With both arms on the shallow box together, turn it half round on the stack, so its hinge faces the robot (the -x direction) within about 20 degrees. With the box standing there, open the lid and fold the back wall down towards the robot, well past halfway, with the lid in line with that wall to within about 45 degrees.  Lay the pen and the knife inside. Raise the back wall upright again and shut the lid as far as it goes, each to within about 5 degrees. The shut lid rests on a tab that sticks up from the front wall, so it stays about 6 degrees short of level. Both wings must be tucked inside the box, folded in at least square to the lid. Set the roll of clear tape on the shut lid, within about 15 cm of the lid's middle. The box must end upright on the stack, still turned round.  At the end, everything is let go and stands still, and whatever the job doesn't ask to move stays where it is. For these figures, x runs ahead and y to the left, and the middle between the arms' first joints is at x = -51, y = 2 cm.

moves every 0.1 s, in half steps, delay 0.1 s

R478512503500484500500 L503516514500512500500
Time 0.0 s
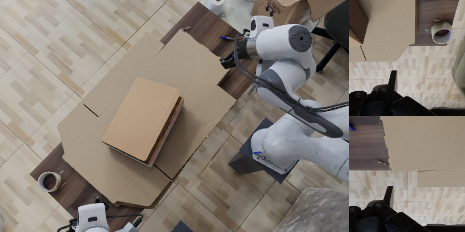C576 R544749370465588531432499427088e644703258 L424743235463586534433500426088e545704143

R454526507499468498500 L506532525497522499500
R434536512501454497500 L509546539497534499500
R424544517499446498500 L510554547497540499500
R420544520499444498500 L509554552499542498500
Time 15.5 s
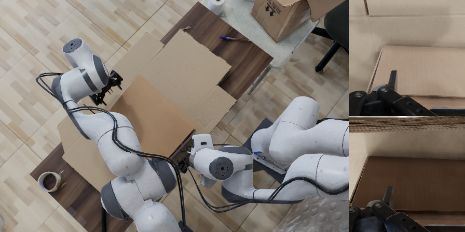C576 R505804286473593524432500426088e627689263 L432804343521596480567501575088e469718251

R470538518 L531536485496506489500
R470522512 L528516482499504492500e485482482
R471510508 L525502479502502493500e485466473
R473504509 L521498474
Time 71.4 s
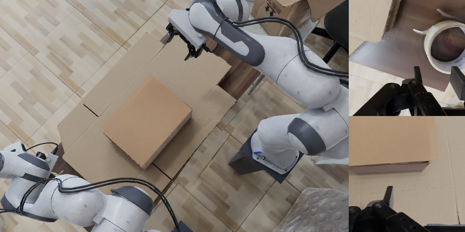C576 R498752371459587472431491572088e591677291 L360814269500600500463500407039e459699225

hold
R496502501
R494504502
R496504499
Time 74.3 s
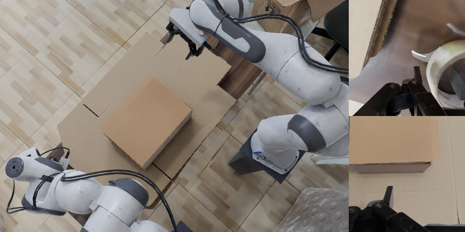C576 R498752371460586470429491569088e591677293 L363837266499600499466499406039e455706231

L485512507502506499462
L489512506502504499465
L493508504501502497475
L497504503499500498485
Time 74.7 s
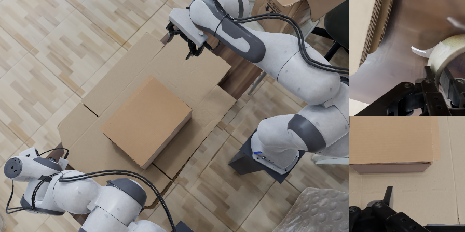C576 R498752371460586470429491570088e591677293 L361839267499600500463500407012e453708231

L501502502499500498493
L506502500499500498493
L508502497499500498493
L508502497
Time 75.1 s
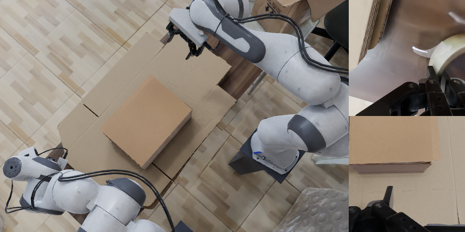C576 R498751371460586470429491570088e591677293 L360839267499600500463500407008e453708231

L508502497
L508502497
L508502497
L508456497
L508410499
L516368505
L523334507
L540322512
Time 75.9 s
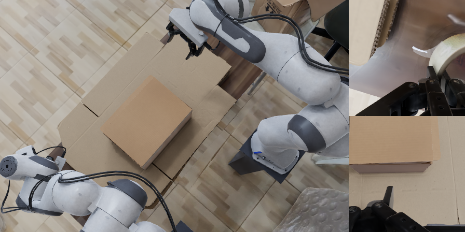C576 R498751371460586470429491570088e591677293 L361834268501600501462501407008e454706230

L554324511497496503493
L566334509497494503493
L572344507497494503493
L571348506497494505493
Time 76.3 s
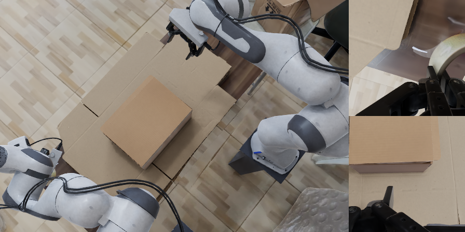C576 R498752371460586470429491570088e591677292 L366807274502600501461502408008e464695223

L571350504497494505493
L551390495497494505493
L533432487497492505493
L518470479497492503493
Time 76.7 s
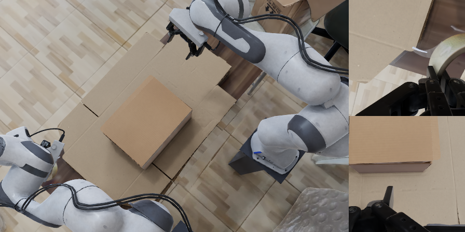C576 R498752371460586470429491570088e591677292 L374789277502600501460502408008e471688217

L509490478497492503493
L506494479496494506493
L503490484497494505493
L503486489497496505493
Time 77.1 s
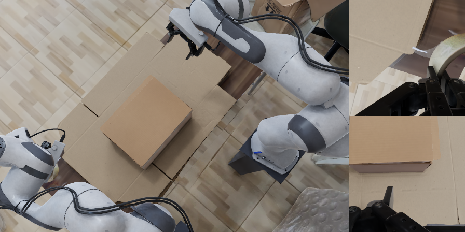C576 R498752371460586470429491570088e591677292 L376787276502600500462501408008e473686215

L501486496
L499490498
hold
hold
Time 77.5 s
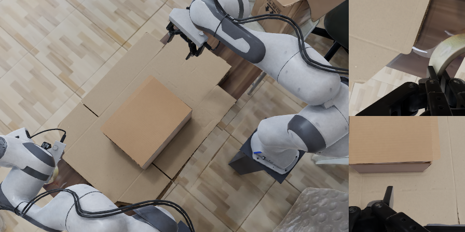C576 R498752371460586470429491570088e591677292 L377785275501600499463500407008e474685214

L496504501
L496504501
L497504503
L497502503
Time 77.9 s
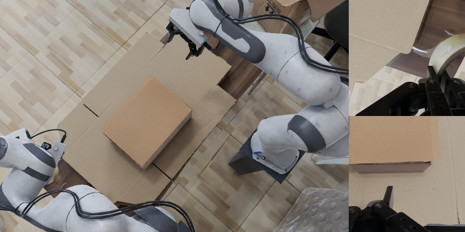C576 R498752371460586470429491570088e591677292 L377785274500600500463500407008e474685213

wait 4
L522500516
L547500528501500502493
L570500540
L587496545503500503493
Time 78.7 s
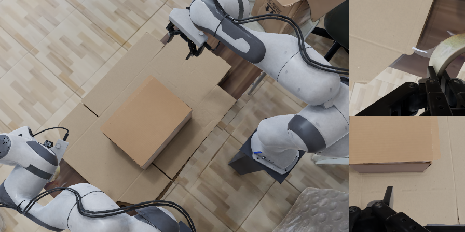C576 R498752371460586470429491570088e591677292 L379786277499600499463499407008e475685213

L592492543
L595488538
L594488534506498500493
L591488533506498500493
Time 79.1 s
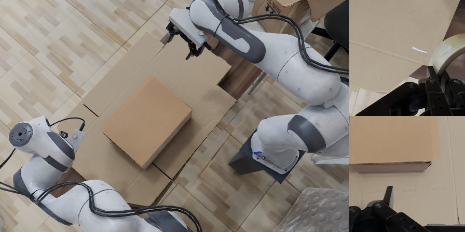C576 R498752371460586470429491570088e591677292 L390786284498600499462499407008e479683212

L591488531
L591490533505498503493
L589490533
L592490535
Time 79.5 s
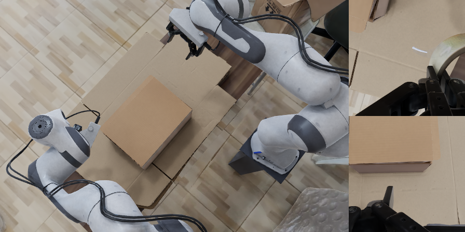C576 R498752371460586470429491570088e591677292 L402785291498600501463500407008e483681209

L589490533
L587490534503498501493
L585490535505498503493
L585490535
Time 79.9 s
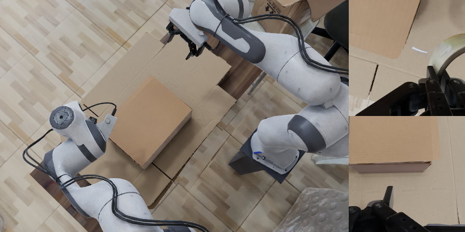C576 R498752371460586470429491570088e591677292 L417785299497600502463501407008e486680206

L585490535
L585490533
L583490533503498503493
L581490534
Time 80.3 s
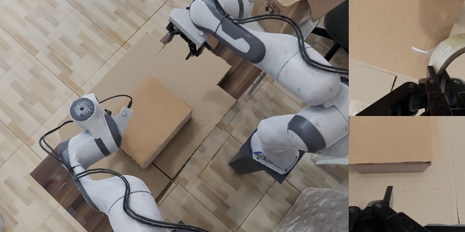C576 R498752371460586470429491570088e591677292 L430784306496600503463501407008e489679206

L582490536
L582490536503498503493
L580490537
L580490537
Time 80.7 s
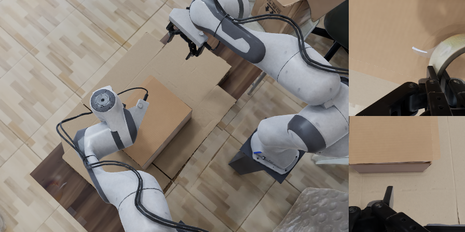C576 R498752371460586470429491570088e591677292 L441784312494600504463502407008e491679206

L580490537503498501493
L578490537503498503493
L575490540
L576490544
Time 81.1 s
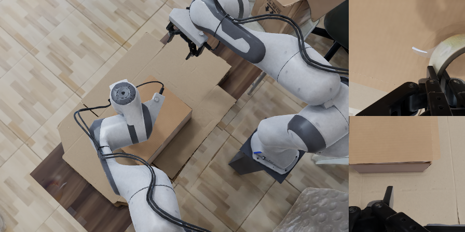C576 R498752371460586470429491570088e591677292 L455784318493600505463502407008e493679207

L567506543503498501493
L558522542
L532544532
L512558523
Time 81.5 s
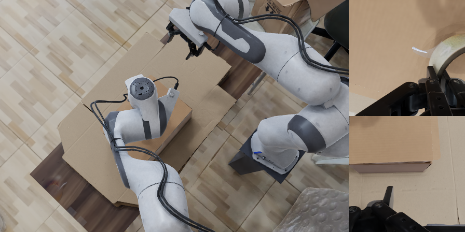C576 R498752371460586470429491570088e591677292 L467784323493600507462504407008e495679208

L498552513
L494540508
L495522504
L495508504
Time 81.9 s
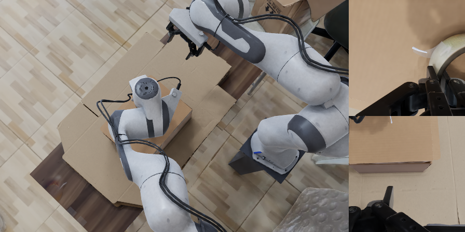C576 R498752371460586470429491570088e591677292 L468791325493600506463503407008e495681213

L495506504501498502531
L495506504501498502531
L496508501501498502529
L496508501500498500519
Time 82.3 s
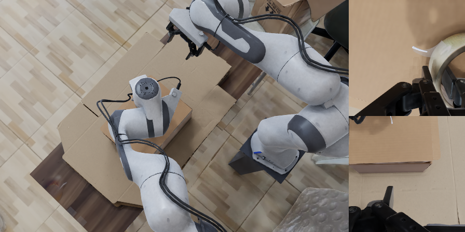C576 R498752371460586470429491570088e591677292 L468791325492599507463503407020e495681213

L498508501500498500509
L498504501
hold
hold
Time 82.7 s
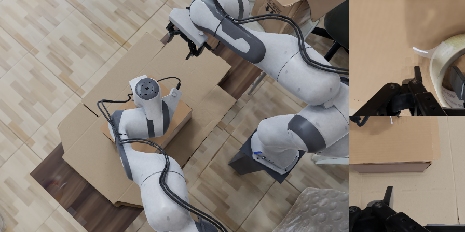C576 R498752371460586470429491570088e591677292 L468792325492599507463503407038e495681213

hold
hold
hold
hold
hold
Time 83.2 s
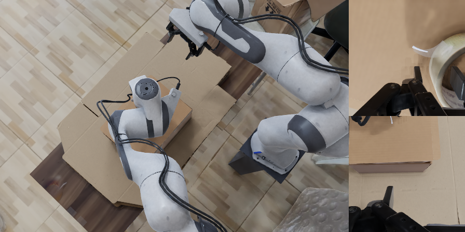C576 R498752371460586470429491570088e591677292 L467792325492599507464503407038e495681213

hold
L500488500
L500478500
L499432496
L497386492
L494354470
L492338450
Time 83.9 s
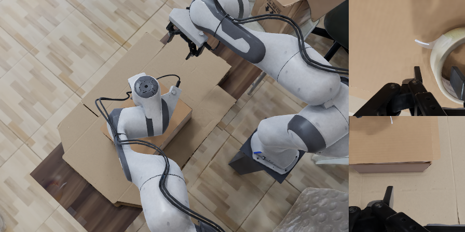C576 R498752371460586470429491570088e591677292 L467788326492599508463504407038e495680212

L487340430
L485348418
L491398436
L498442456497504497500
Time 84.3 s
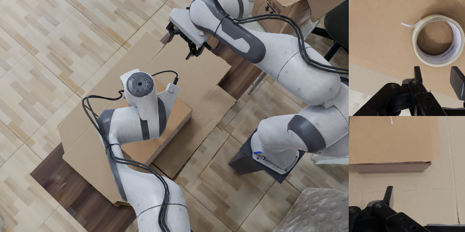C576 R498752371460586470429491570088e591677292 L464762319491599508465505406038e496677198

L502480476495506497500
L506502487493508498500
L505508490493508498500
L505506490493508498500
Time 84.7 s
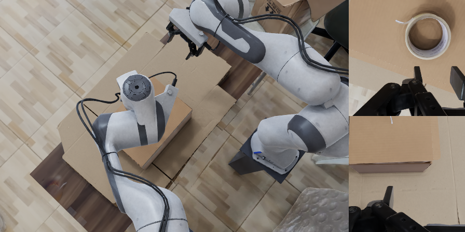C576 R498752371460586470429491570088e591677292 L464757316491599509466505406038e496676193

L504504494495506497500
L503500497
hold
L503498503
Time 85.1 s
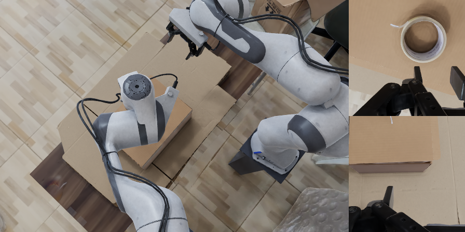C576 R498752371460586470429491570088e591677292 L464758314491599506463503407038e496676194

L501496504
L501496504
L501496504
L504498505
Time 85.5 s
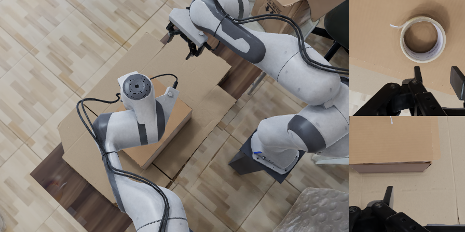C576 R498752371460586470429491570088e591677292 L464757314491599506463503407038e496676194

L503500503
hold
hold
hold
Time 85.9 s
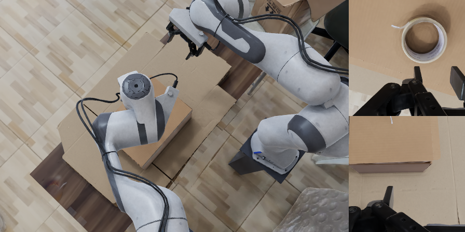C576 R498752371460586470429491570088e591677292 L465757315492599506463503407038e496676194

hold
hold
hold
hold
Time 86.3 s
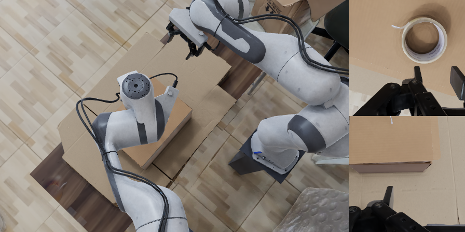C576 R498752371460586470429491570088e591677292 L465757315492599506463503407038e496676194

hold
hold
hold
hold
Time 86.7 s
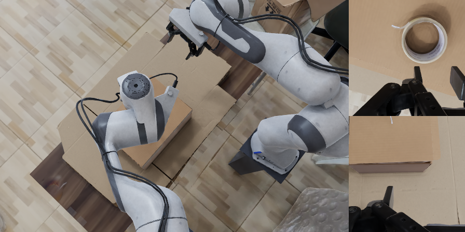C576 R498752371460586470429491570088e591677292 L465757315492599506463503407038e496676194

hold
hold
hold
hold
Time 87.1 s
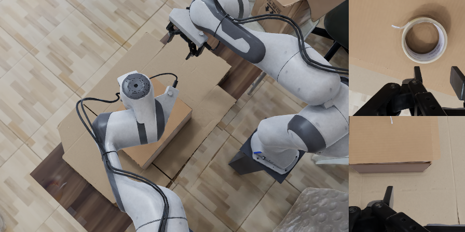C576 R498752371460586470429491570088e591677292 L465757315492599506463503407038e496676194

done
